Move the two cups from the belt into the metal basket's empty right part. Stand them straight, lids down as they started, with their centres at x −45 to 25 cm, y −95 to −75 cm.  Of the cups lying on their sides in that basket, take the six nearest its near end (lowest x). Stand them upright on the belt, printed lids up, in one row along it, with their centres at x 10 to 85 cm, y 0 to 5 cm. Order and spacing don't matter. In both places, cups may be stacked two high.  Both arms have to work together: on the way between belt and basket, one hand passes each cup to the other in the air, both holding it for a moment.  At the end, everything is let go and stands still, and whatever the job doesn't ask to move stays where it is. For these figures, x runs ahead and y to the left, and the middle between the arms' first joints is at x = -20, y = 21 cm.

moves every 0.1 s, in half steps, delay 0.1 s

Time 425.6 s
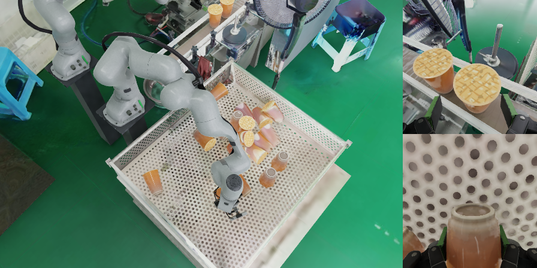C564 R522901348499600502408500460069e470767429 L503816615585550484480502402088e370718580

R497378503 L448480431493514502500
R490364518 L456496434493514502500
R483362534506500506490 L462504436494516500500
R477368545508500507490 L465506439494516500500
R472380569512498510490 L465506439494516498500
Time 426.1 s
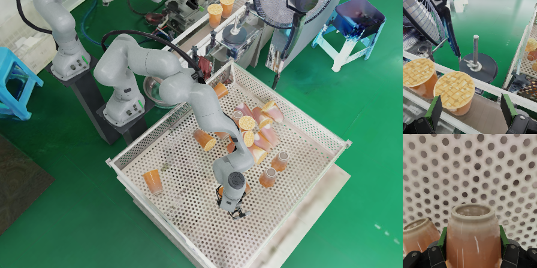C564 R525884346501600502408502461069e470758431 L500811605585547475472500404088e365712577

R467392586513498512490 L465504437494516498500
R463404591514496515490 L467502439494516498500
R459416603514496515490e491390550 L466502441494516500500
R457422610516496516490e486394550 L465502443494516500500
R455426616518498516490 L465502443494516500500
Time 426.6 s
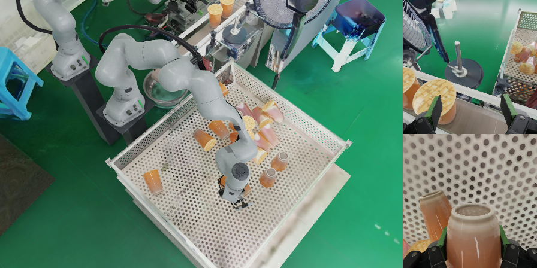C564 R525873358498600509409502458069e471746437 L500810595584543467464499407088e364711576

R461436599514500515490 L464506453496512501500
R463434599514500515490 L464506453496514501500
R463434604514500515490 L464506449496514501500
R460430613516500516490 L465504445494516500500
R464436596512500514490 L464506453495512503500
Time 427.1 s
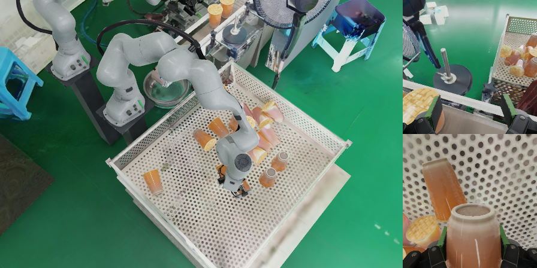C564 R523868373493598518410501457069e470738443 L499809588583540460457498410088e364710576

R463432599514500515490 L464506453495514503500
R460432601514500515490 L463506451496514501500
R457428610516500516490 L463506444496516501500
R461434592512500514490 L464508455497514503500
R461432597512500514490 L464508453497514503500
